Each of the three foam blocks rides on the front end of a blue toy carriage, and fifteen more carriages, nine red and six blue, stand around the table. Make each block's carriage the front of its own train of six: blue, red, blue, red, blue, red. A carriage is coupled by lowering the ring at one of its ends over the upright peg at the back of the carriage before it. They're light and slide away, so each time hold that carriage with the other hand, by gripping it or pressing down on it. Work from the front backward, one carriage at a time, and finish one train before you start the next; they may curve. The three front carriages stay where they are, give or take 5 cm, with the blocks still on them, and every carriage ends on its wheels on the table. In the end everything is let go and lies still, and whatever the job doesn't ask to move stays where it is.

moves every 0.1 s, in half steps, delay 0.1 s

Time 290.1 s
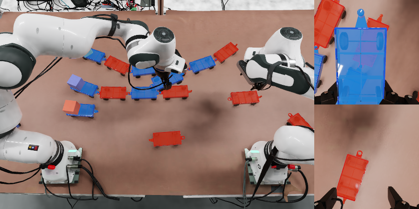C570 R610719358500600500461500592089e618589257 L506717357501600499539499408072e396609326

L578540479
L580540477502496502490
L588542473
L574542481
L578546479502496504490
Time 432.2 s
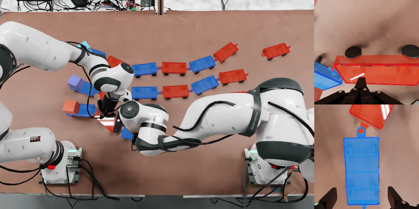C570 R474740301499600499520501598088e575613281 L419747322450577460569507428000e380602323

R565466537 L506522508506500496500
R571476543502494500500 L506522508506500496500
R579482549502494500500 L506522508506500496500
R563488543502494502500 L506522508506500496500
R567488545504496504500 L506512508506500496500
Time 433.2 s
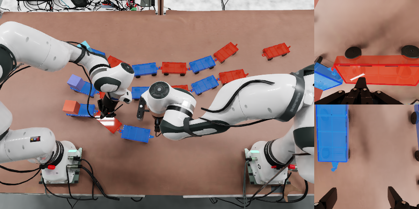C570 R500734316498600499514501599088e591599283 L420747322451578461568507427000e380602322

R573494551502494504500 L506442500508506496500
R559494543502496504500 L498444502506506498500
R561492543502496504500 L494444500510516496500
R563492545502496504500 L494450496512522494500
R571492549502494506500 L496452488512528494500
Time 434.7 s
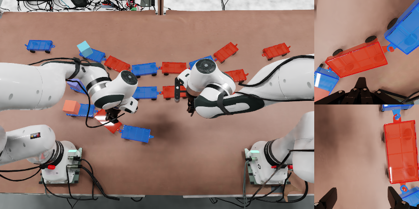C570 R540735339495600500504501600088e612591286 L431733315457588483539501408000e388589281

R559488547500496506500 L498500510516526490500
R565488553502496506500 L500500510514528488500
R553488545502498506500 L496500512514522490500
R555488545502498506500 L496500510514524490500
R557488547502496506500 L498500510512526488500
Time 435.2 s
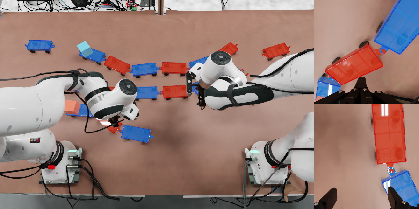C570 R552735346494600499502501600088e617590286 L435733314461592492525502403000e389589268

R565488555502496506500 L502500508512528488500
R553488547502498506500 L496498510510522490500
R557488549502498506500 L498498508510522490500
R559488551502496506500 L500496508510524488500
R567488557502496506500 L502498506510528486500
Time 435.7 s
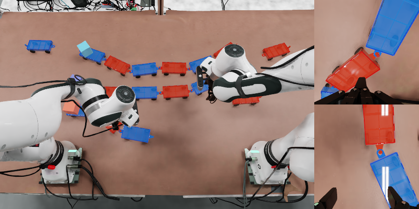C570 R565735354493600499498501600088e621589287 L439733312468595497510501401000e387589262

R553488549502498506500 L496496508510522488500
R555488551502498506500 L496496510510522488500
R559488551502496506500 L498496510508524486500
R567488557502496506500 L502496508508528486500
R555488549502498506500 L498496510508522488500
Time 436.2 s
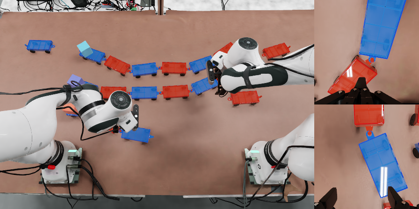C570 R576735361491600498496501600088e624589288 L442733310475597501496500400000e385589258

R559488551502498504500 L498496508508522488500
R561488553502496504500 L500494508506524486500
R569488557502496504500 L504494506506528486500
R557488551 L498494508506522488500
R559488555500496504500 L500494508506522488500
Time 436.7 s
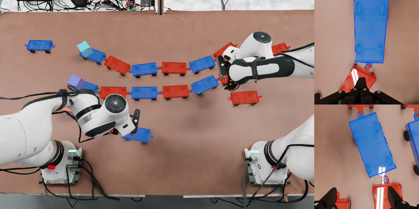C570 R589735368489599499493500600088e627589289 L446733308483598503480499402000e382589256

R561486561 L502494506504524486500
R569486569500496502500 L504494506504526486500
R559490565 L498496508504520488500
R563494567500496500500 L500496506504522488500
R567498571 L502496504502524486500
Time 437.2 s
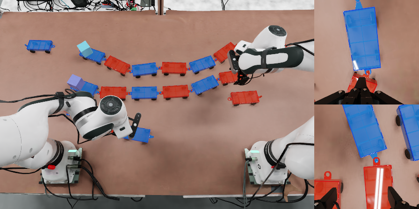C570 R602733375486599499490500600088e629589291 L450733306491600503465499406000e379589256

R577502577500494498500 L506496502502526486500
R567502571 L500498502502520488500
R569502573498496498500 L502498500500520488500
R573502573 L504500500498524488500
R581502579498496498500 L508500498498526486500
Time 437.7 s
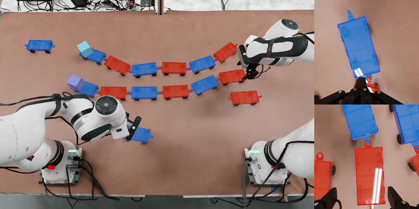C570 R613733381484599498487500599088e628590294 L453732304498600501452500412000e377589257

R569502571 L506502500498520490500
R571504573500496496500e485522556 L506504496496522490500
R573504575500494498500e489524560 L510506494494524488500
R581504577498494498500 L514508490492526488500
R567504567 L510510494494520490500
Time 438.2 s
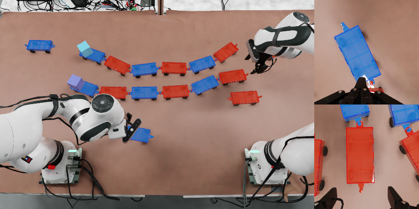C570 R628733390484599498484499599088e627593301 L456731303504600497437500422000e376588259

R569504569498496498500 L512510492492520490500
R567506573498494500500 L516508492490522490500
R575506577498494500500 L522506490490526488500
R565508569 L520506494492520490500
R571508571498496498500 L516516494494514492500
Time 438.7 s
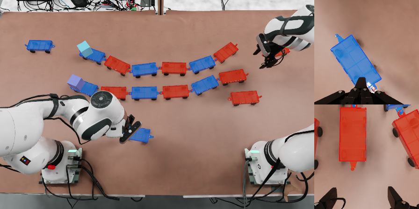C570 R641732398483598497481499598088e628596308 L459731300508599490426500433000e377587263

R573510573498494500500 L512526498494510494500
R581508577498494500500 L510534498496510494500
R569508567 L508532500496506496500
R571510569498496500500 L506532500496504496500
R571510571498494500500 L506532502
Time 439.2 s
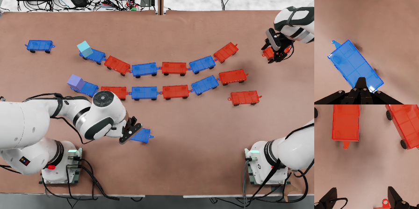C570 R653732406482598497479499598088e629600316 L460735299509599487422499437000e380587269

R579510577498492500500 L504532504
R567512569498494500500 L504526506
R571514569496494500500 L502518506
R573516571496494500500 L502512508
R581516577498494500500 L500506510
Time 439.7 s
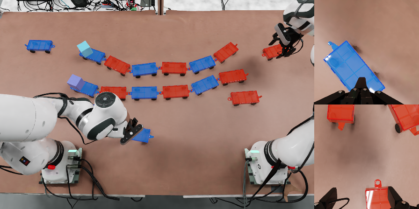C570 R666732414481598496476499597088e632606323 L460739298509599486422498438000e384587273

R567516567 L500504510
R569520567498494500500 L500504510
R571522569496494502500 L498504510
R573522571496492502500 L498504510
R567522567498494500500 L498504510
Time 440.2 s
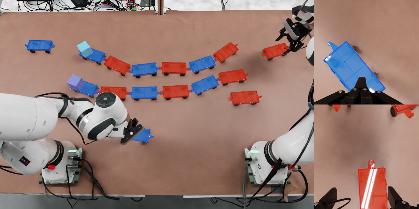C570 R679733422480598495473499596088e637614331 L461739298509599486422498438000e384587274

R553536557e543570551 L498504510
R537546545e537564543 L498504510
R525548538496496500500 L498504508
R525546530496496498500 L496504506
R522538526496496498500 L494504504
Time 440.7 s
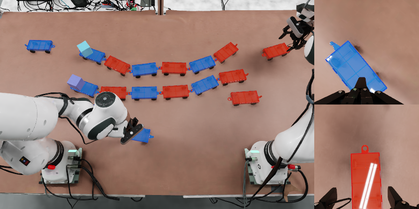C570 R685737427479598495472499596088e642620336 L461739299510599486422500438000e384587274

R516534522 L494504504
R512530520 L494502502
R508530518 L496502502
R508530516 L496502502
R508530516 L496502502
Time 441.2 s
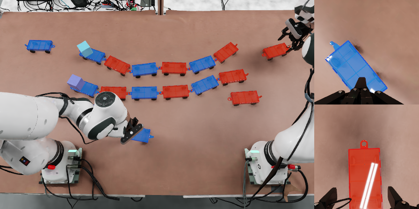C570 R686742428479598494472500596088e644624339 L461739299510599486422500438000e384587274

R510526518 L496502502
R510522520 L496502502
R510518520 L494502502
R510516520 L494502502
R508516520 L496502502
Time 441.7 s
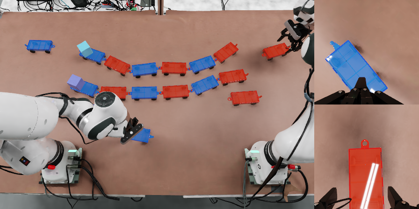C570 R686743427479598493471500596088e644625339 L461740299511599486422500438000e384587274

R508516520
R508516520
R508514518
R506510514
R504504508
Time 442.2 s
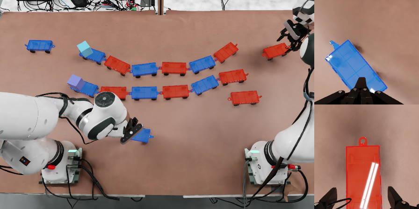C570 R687745429480598493471500596088e644627340 L461740300511599487422500437000e384587274

R500498504
R498494500
R496492496
R496494494
R496496494
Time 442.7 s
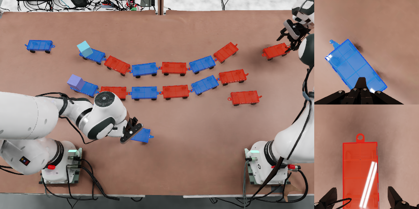C570 R688745431480598493470500596088e645629341 L460740300511599487422500437000e384587275

R496496494
R496496494
R496496494
R494496494
R496496494
R496496496
R496496496
R502502496500498500500 L500510500
R510508498 L500518500
R508514498 L500528500
R508520498 L500532498
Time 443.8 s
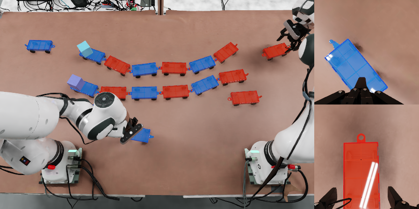C570 R688746430480598493470501595088e645629341 L460741300511599487422501437000e385588275

R504522500 L500534498
R502524502 L500532498
R500528504 L500530500
R502530504 L502528500
R502524506e512506502 L502520502
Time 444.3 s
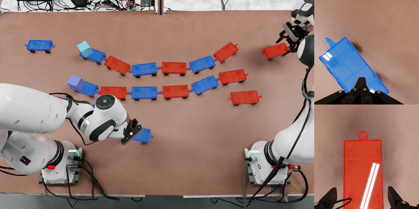C570 R688750429479598492470501595088e646631342 L460746300511598487423500437000e390589281

R504522506e514506500 L502516502
R506518504 L504512502
R510518500 L504510502
R510516500 L502512500
R510516500500498494500 L502516500
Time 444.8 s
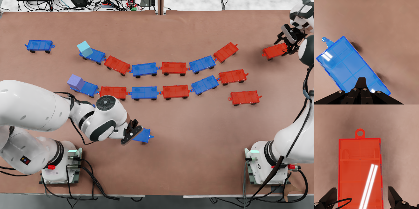C570 R688754430477597494471500596088e648633343 L460748300512598487422501438000e391590284

R508516500500498494500 L502520500
R508512500500498494500 L500522500
R508508500500498494500 L500524498
R508504502500498494460 L498524498
R510502502500498494460 L498524496
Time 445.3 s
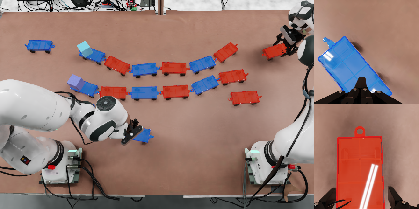C570 R688756430478597493471500596088e648634343 L461748300512599488421502438000e392590284

R508500500500498496460 L496524496
R508502498500498496460 L496524496
R508504496500498496460 L496524496
R508502496500498496460 L496524496
R506502496 L496524496
